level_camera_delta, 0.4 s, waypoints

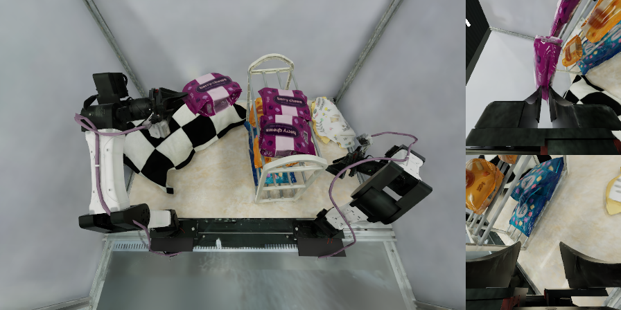R 383 701 347, -69 38 61, 72 46 52, 90. L -160 393 424, 96 12 26, -4 96 -29, 14. Camera 856, -3 87 49, 100 4 0

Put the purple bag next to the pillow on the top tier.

R500500500500500500501 L621482594499517500486
